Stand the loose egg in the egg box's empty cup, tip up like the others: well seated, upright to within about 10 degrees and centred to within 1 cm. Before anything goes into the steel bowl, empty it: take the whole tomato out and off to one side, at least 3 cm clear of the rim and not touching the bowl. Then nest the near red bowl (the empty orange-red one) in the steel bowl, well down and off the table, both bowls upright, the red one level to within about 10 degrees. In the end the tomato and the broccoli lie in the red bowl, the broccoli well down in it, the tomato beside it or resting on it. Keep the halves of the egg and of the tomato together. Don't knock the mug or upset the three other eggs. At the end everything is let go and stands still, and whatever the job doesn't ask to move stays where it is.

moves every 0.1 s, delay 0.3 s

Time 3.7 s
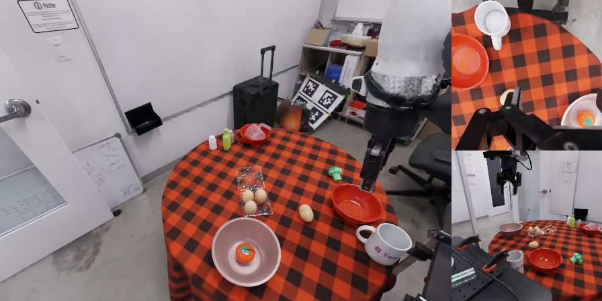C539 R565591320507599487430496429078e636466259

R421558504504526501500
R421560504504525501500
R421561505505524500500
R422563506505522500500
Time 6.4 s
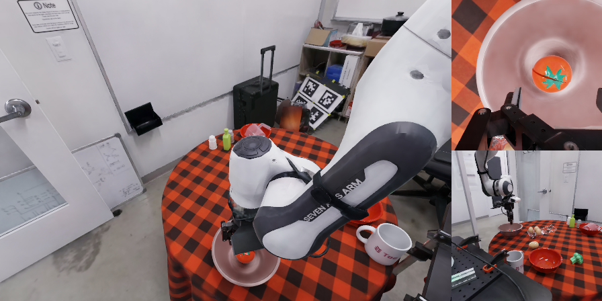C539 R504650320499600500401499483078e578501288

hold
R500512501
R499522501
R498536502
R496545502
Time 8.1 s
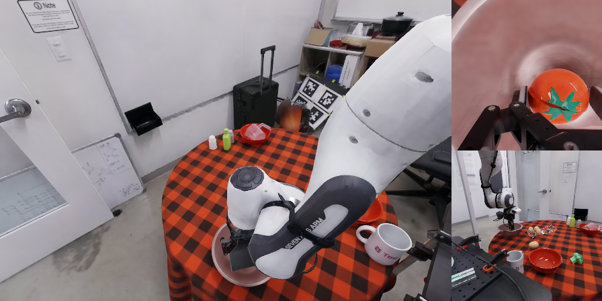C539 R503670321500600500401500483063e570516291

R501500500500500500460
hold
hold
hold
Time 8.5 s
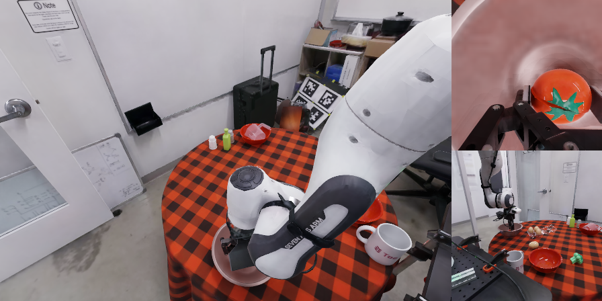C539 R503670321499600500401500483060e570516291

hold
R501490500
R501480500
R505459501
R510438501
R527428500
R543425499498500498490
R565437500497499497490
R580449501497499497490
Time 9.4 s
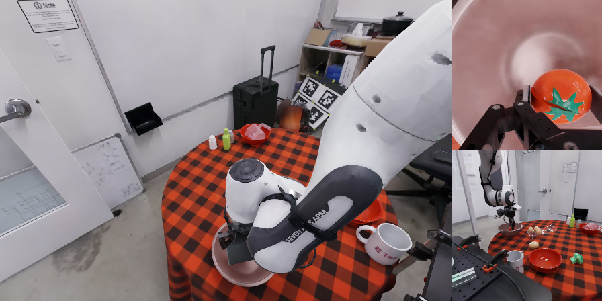C539 R501660323497600502401498483060e574509290

R594467502497498497490
R600480503497498498490
R594496502498497500490
R586507501499497501490
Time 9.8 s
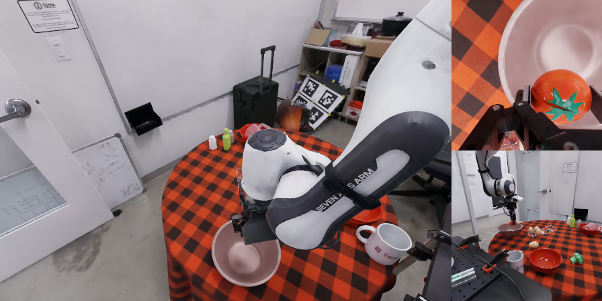C539 R514647326499600502401499485060e582497289

R569522498499497501490
R555532497499497501490
R536539496499497501490
R522545497499497501490
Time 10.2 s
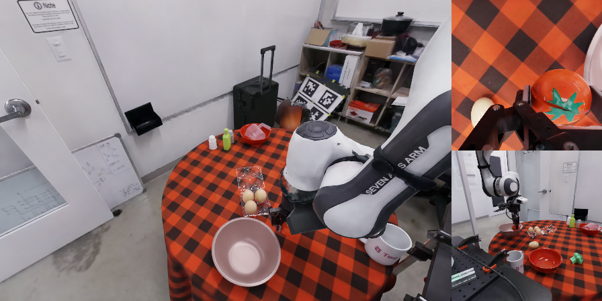C539 R539648329500600501401501486060e591490292

R511544498499497501490
R505540499499497501490
R500532502
R498524503
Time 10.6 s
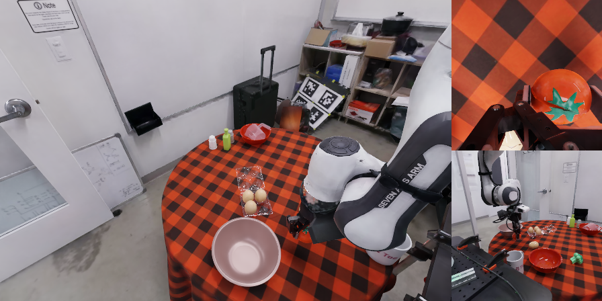C539 R551661328500600500401500485060e589496297

R497515504
R498508504
R498503503
R499500503
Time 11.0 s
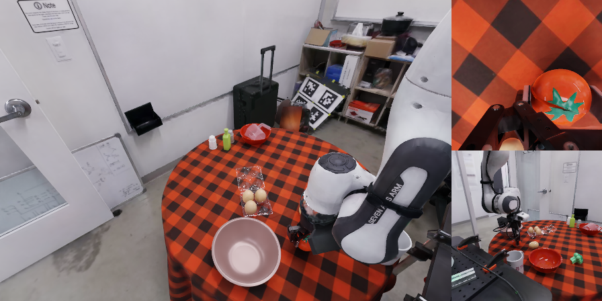C539 R552669328500600500401500485060e585502300

R499499502
hold
hold
hold
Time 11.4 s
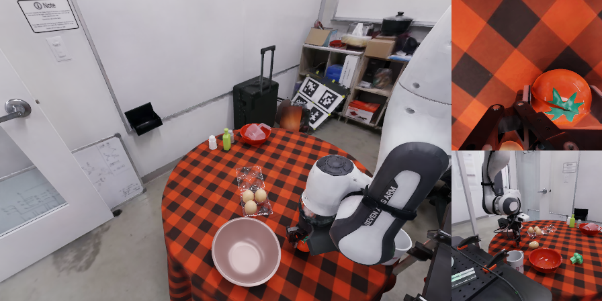C539 R551670328500600500401500485060e585504301

hold
hold
hold
hold
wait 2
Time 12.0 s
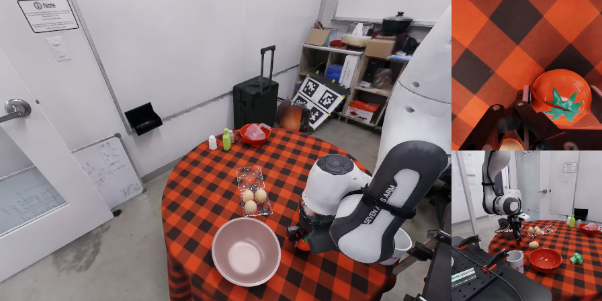C539 R551670329500600500402500483060e585504301

hold
hold
hold
hold
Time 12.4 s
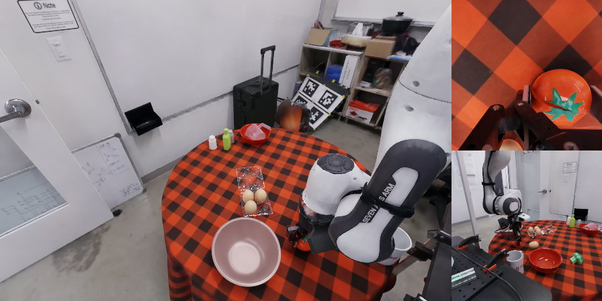C539 R551670328499600500402499483060e585504302

R501500501500500500518
R501500501500500500518
R501500501500500500518
R501500500500500500512
hold
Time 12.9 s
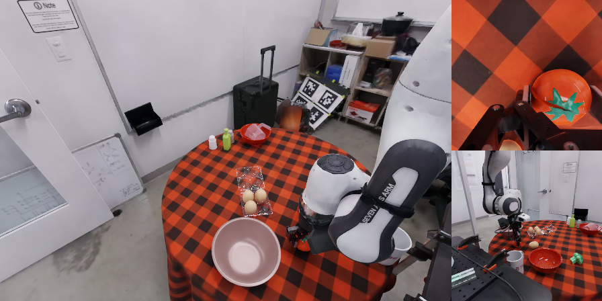C539 R551670328499600500401499483063e585504302

hold
hold
hold
hold
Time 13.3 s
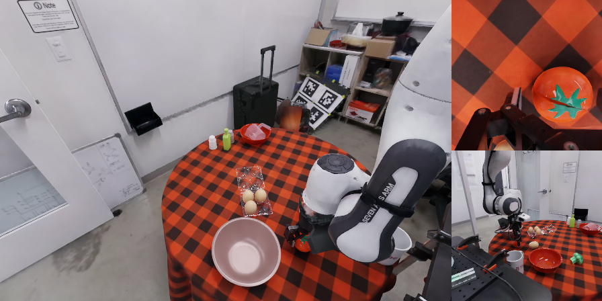C539 R551670329499600500401499483078e586502301

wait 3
R500493500
R500486500
R502472501
R504460501
R517451508500500496500
R530446514500499492500
R547445527501498487464
R558446536502497482464
R563452539503497480467
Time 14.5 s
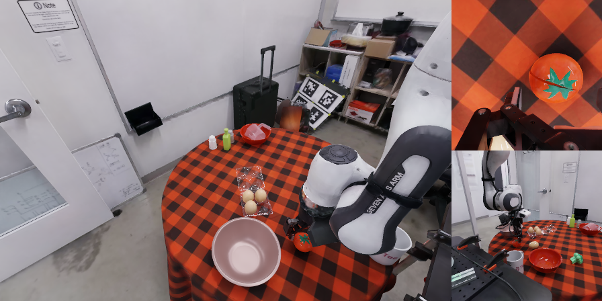C539 R552661332499600501401499483078e589497299

R563457539503497480476
R556468533503497483485
R549477529502498486493
R537493520502498489500
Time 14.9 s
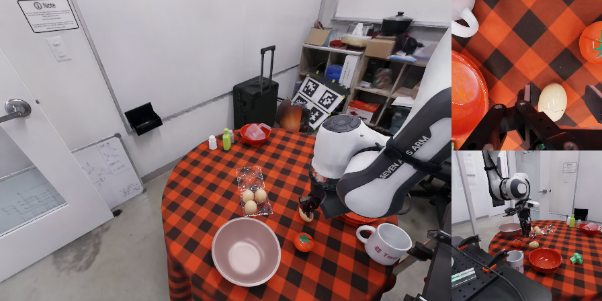C539 R568648345515599504403516481048e595488294

R528505514501499492500
R519513508501499494500
R514518505500499495500
R509515506501498496500
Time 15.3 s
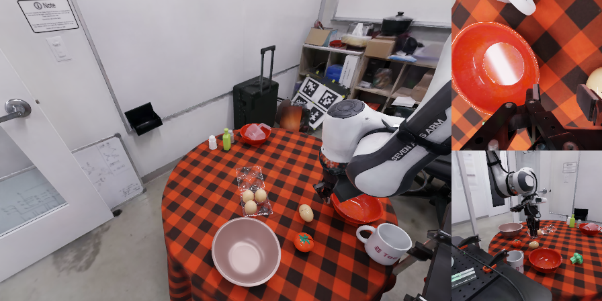C539 R580644353524597506405524480041e597486293

R505510508501498497500
R503504509502498498500
R502501509
R502500508
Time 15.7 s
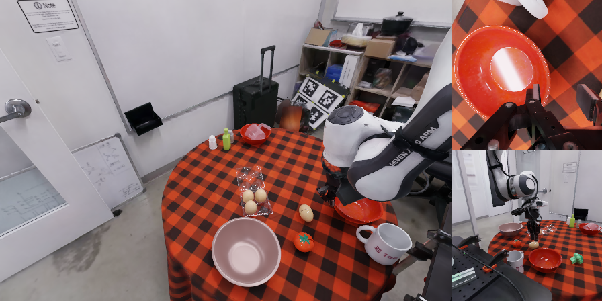C539 R583648352526596504406527480041e595488294

R502500508
R503500508
R503500508
R503500508
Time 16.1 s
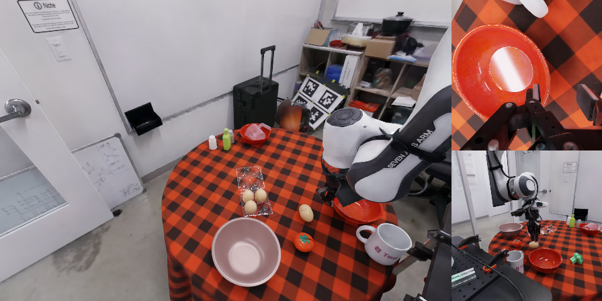C539 R583649352526596505406527480041e594489295

R503500508
R502500506
R501500504
hold
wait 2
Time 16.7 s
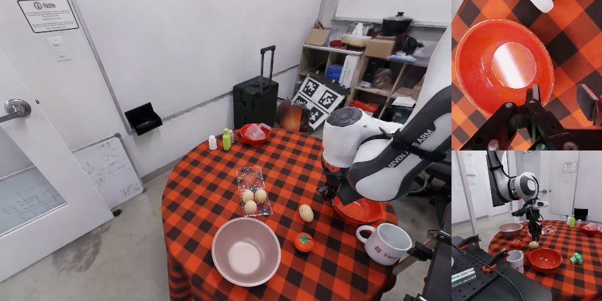C539 R584649354527596506407528478041e594489295

R501507501
R503513502
R504520503
R505522503
R505522504
R503516503
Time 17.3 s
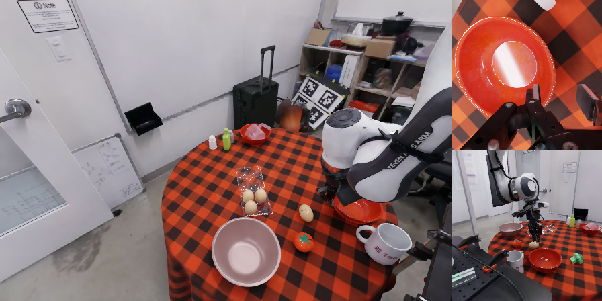C539 R584651354528596507407528477041e593491296

R502513503
R501510503
R500510502
R500510502
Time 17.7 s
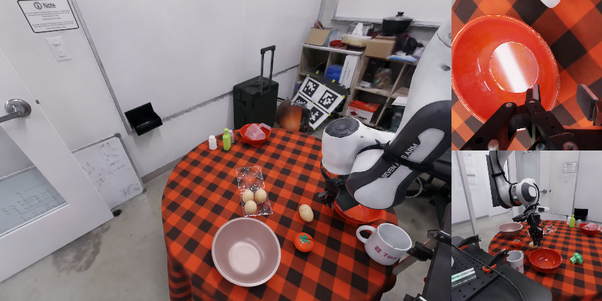C539 R586656355528596507407529477041e590495298

R501510501
R500511500
R500509500
R498506499
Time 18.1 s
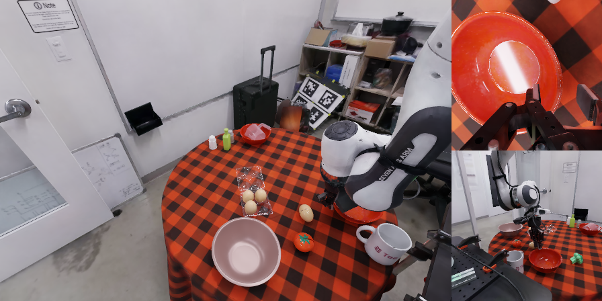C539 R587659356529595508407530477041e589497299

R497504499499503501500
R497502498499503501500
R497502498499503501500
R497501497499503501500
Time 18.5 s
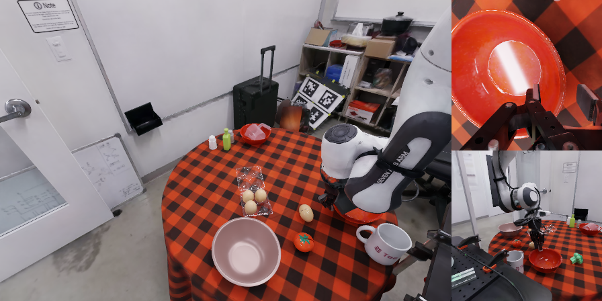C539 R587661356529595508407530477041e588499300

R498501497499503501500
R498501497499503501500
R498501497499503501500
R498501497499502501500
R498501497499502501500
R498501497
R498501497
R498501497
R498501498
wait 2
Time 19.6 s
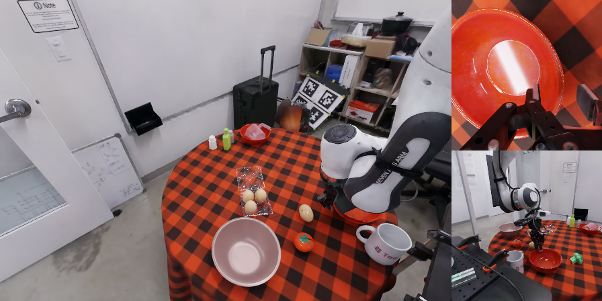C539 R587661356529596507407530478041e588499301

hold
hold
hold
hold
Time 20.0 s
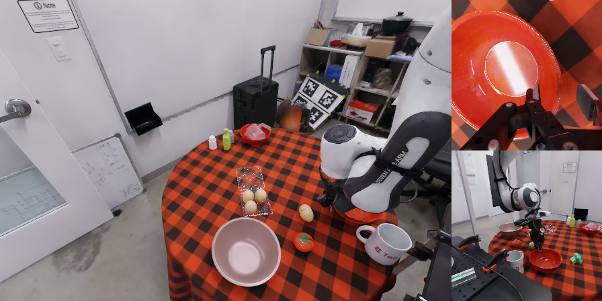C539 R587661356528596507407529479041e589499301

hold
hold
hold
R501499499499500500460
R501499499499500500460
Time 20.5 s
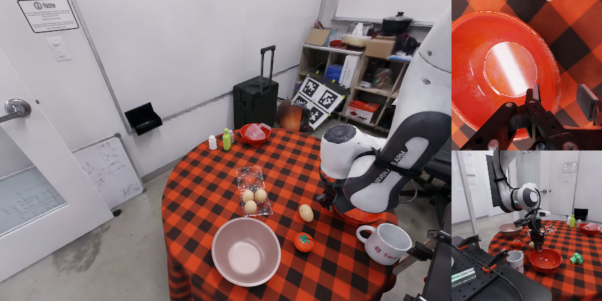C539 R586661356528596507407529479041e589499301

R501499499499500500462
R501499500499500500471
R501499500499499499479
R501499500500499499488
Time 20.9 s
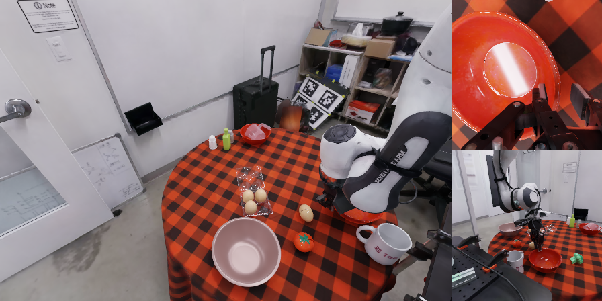C539 R586661356528596507406529480020e589499301

R501499500500499500492
R501499500500499500492
R501499500500499500492
hold
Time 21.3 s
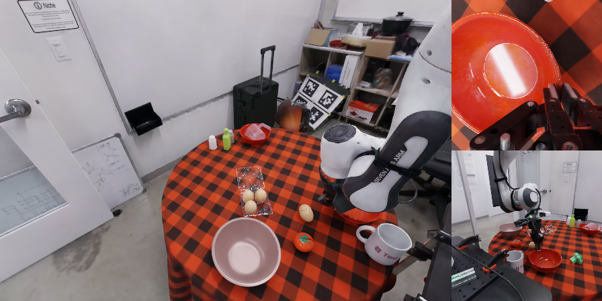C539 R586661356528596506406529480007e589499301

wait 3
R501489500
R500480500
R495460496500496500492
R491442492499494500492
R476434479499489500492
R463432467499485500492
R450445455499480500492
R443458449499476500492
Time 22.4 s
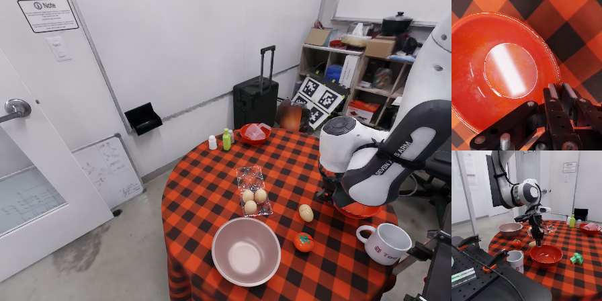C539 R582652357527596507407528477007e592493296

R441473447499474500492
R441483449499472500492
R442488453499471500492
R441490456499470500492
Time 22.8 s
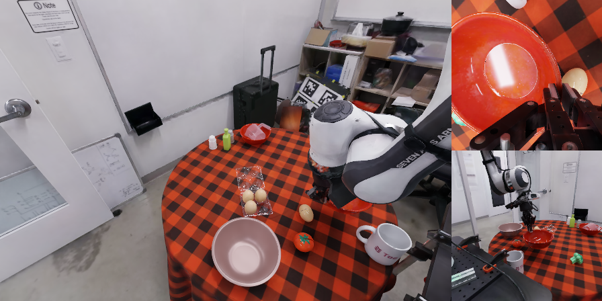C539 R563639345523597512413526458007e595484286

R438489460500470500492
R436489462500470500492
R434489463501471500492
R433491463501471499492
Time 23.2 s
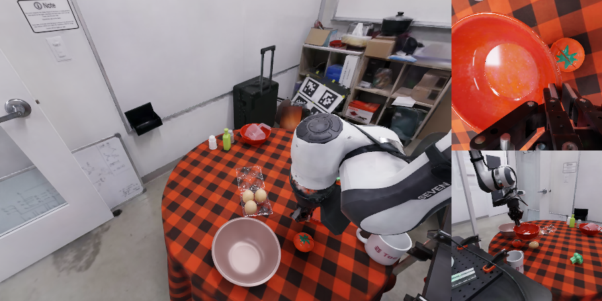C539 R544637329517597516428523434007e593483279

R431494463501473499492
R429497463501474498492
R433501467501478498492
R437504471501481498492
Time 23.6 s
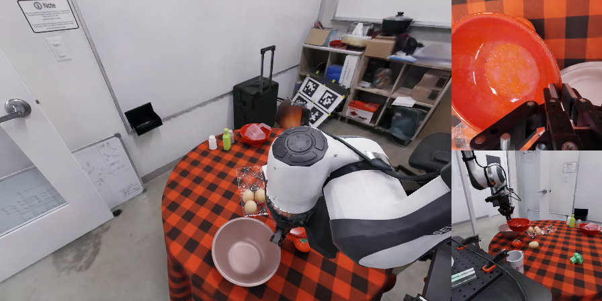C539 R527633318511598518446521419007e591483275

R448508478501486498492
R457511484502490499492
R472516492502493499492
R483519498502496499492
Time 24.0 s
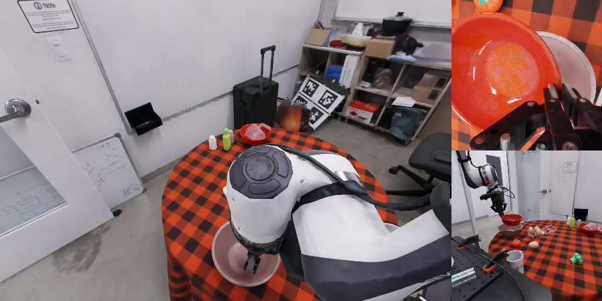C539 R508632306507598519464520409007e585487272

R491515502502497498492
R493510504502497499492
R494505504502497499493
R494502504502498500492
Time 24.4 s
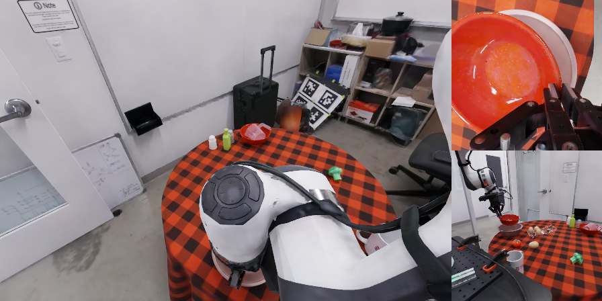C539 R500635302506598519469520407007e580491272

R495501504502498500492
R496501504
R496501504
R496501504
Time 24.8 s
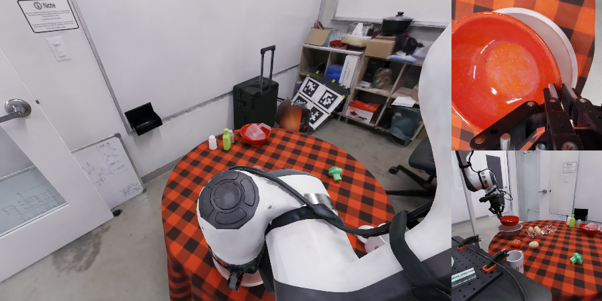C539 R500637302507598519469520407007e579493272

R496501503
R496501504
R496501503
R496501503
R496501503
R497501503
R497501503
R497502503
R497502503
R497502503
R497502503
R497501503
R497501503
R498501502
R499500502
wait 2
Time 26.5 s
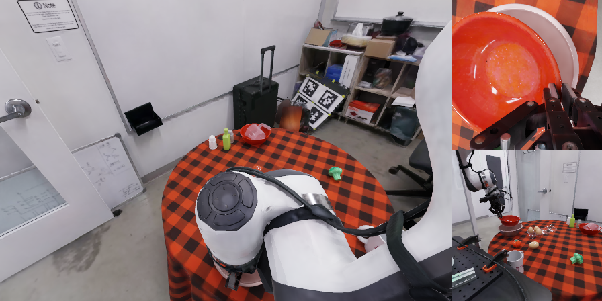C539 R499637302506598520470521407007e579493272

R500508501
R500516501
R500526501
R498531501
R496526501
R494524500
R494520500
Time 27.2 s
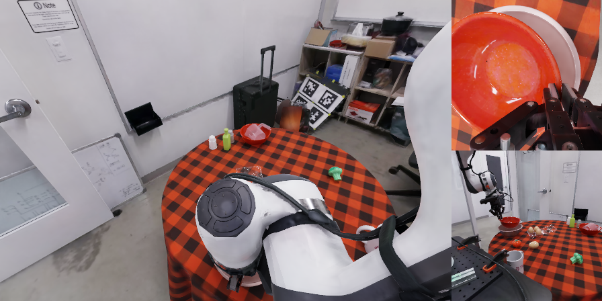C539 R500641303508598520472522407007e577495273

R494517500
R494515500501502502493
R494514500501502502493
R494512500501502503493
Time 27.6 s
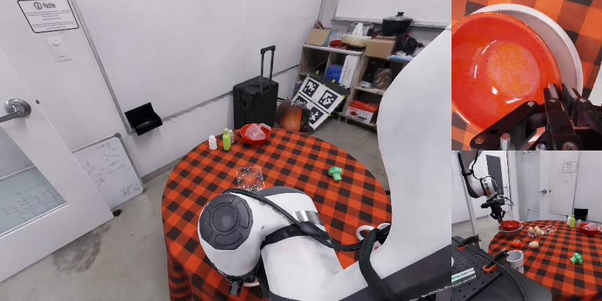C539 R500649302509598520473522406007e573500273

R495510500501502503493
R495510500501502503493
R496510500501502503493
R495508500501502503493
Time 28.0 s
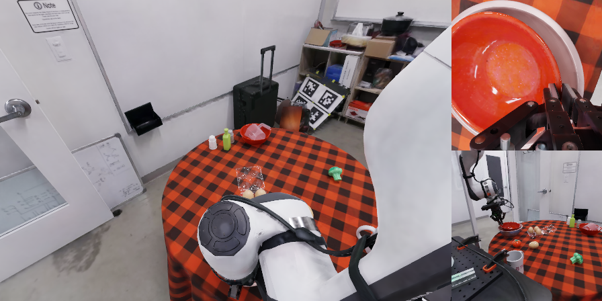C539 R500652302509598520473522406007e572503273

R496505500502502503493
R495503500502502503493
R496501500501502503493
R496501500501502503493
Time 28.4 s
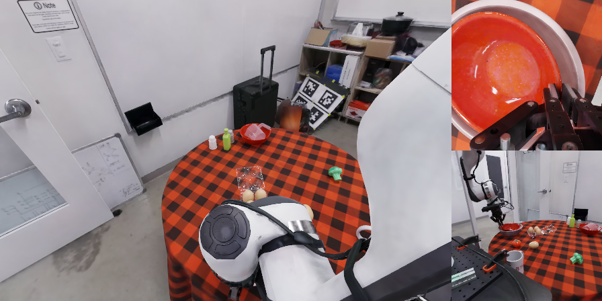C539 R500654302509598520473522406007e571504273

R496501500501503503493
R496501500501503503493
R496501500501502503493
R496501500501502503493
R497501500501502503493
R497501500501502503493
R497501500501502503493
R497501500501502502493
R497501499501502502493
R498501499
R498501499
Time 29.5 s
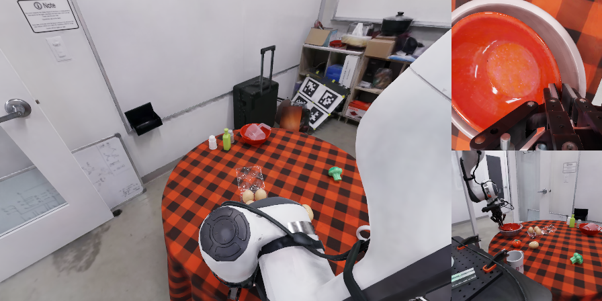C539 R499654303508598521473522406007e570504273

R498501500
R498501500
R498501500
hold
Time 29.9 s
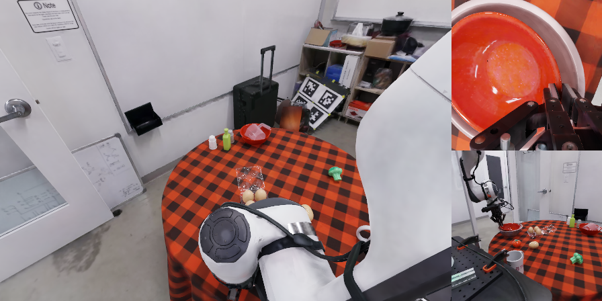C539 R499654302508597521472522406007e570504273

hold
hold
hold
R500500500500500501514
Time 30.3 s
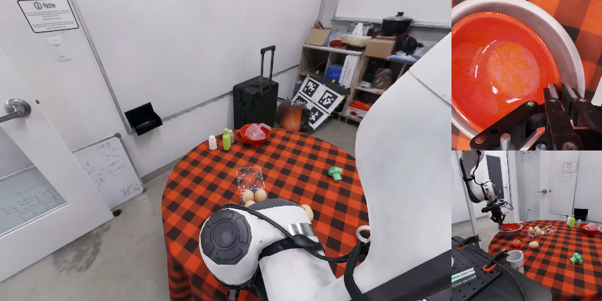C539 R499655302507597521471522407007e570505273

R500500500500500501509
R501500500500500500508
hold
R502500499
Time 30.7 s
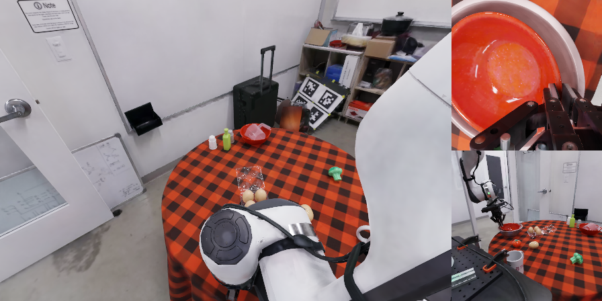C539 R499655303507597521471522407011e570505273

R502500499
R502500499
R502500499
R502500499
R502500499
R503494497
R504487495
R506476492
R508464489
R520461497499502499500
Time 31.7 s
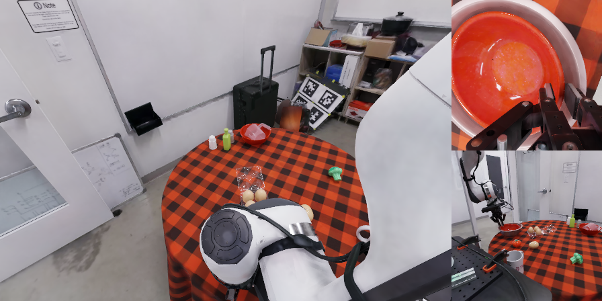C539 R498655303506597521471522407016e571504272

R532461506499504499500
R549468522498507499540
R560475535497510499540
R569482548496513500540
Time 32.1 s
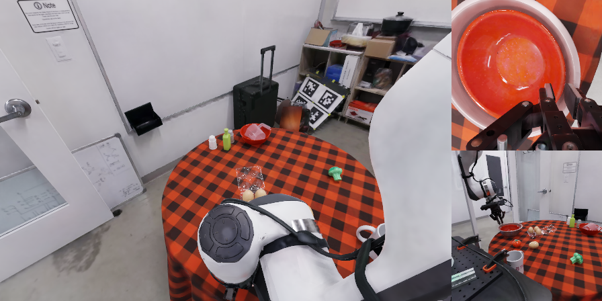C539 R498649302505597522471523407016e573501272

R572487553495516501540
R573490555494518503539
R572492554493519504531
R570492552493520504522
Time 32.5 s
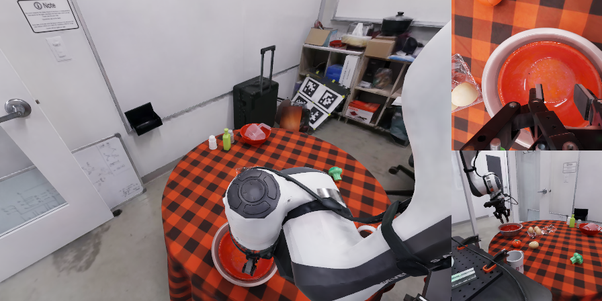C539 R512644314509597521462523411040e580493276

R568492551494521505514
R565492550494522505506
R564492550494522506500
R563493550495523506500
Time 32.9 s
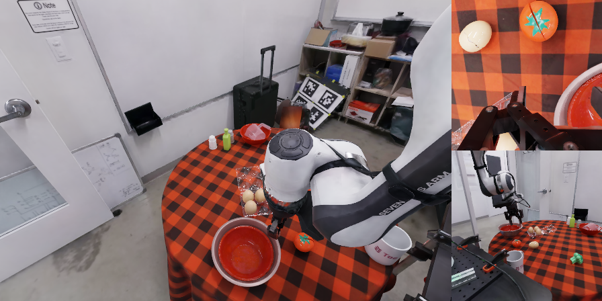C539 R533644333511598515443519420072e587490285

R563493552495523506500
R562493552496523507500
R561494552496523507500
R559494554497522507500
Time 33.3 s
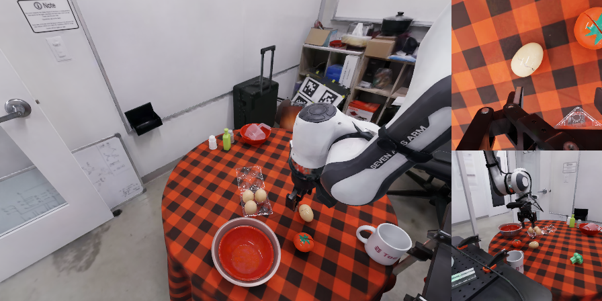C539 R553644351511599508424514437074e595489294

R556494555497522507500
R555496557497520507500
R554499558497519507500
R553503558497517506500
